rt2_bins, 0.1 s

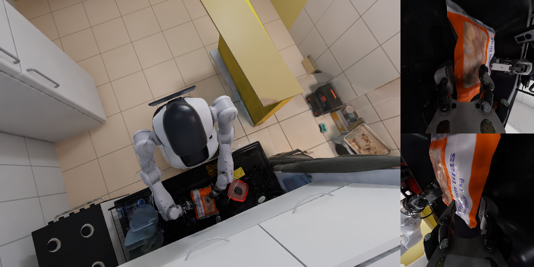R 474 -139 37, 13 71 -69, -5 -69 -72, 54. L 487 -22 43, 46 -61 -65, -5 -74 67, 55. Camera 273 -22 1631, -18 8 -98, 39 92 0

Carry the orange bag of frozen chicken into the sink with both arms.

0 128 129 128 128 128 128 149 128 129 128 128 129 128 147
